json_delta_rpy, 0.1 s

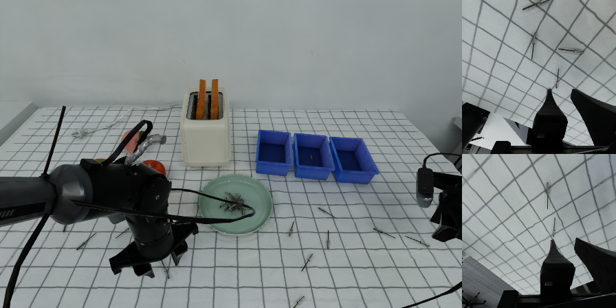R 291 -415 59, 0 -1 -100, 86 -51 1, 37. L 223 153 48, -3 2 -100, 51 -86 -3, 38. Camera 18 37 513, 74 -2 -67, -2 -100 2

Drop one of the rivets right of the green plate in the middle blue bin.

{"right": {"grip": 0.38}}
